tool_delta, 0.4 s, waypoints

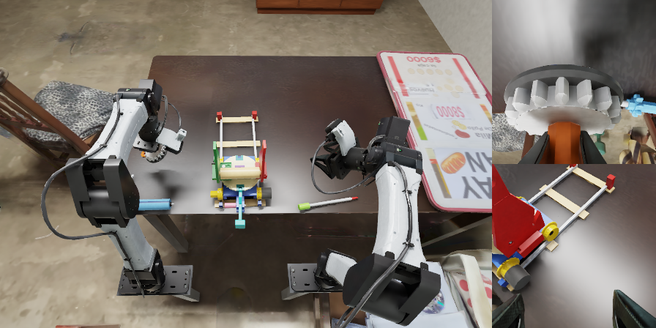R 219 598 390, -57 62 54, 70 1 72, 59. L -294 688 470, -24 96 11, -11 9 -99, 20. Camera 843, 1 86 51, 100 -2 0

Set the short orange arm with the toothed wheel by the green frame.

R500500500500500500501 L578530491504574504480
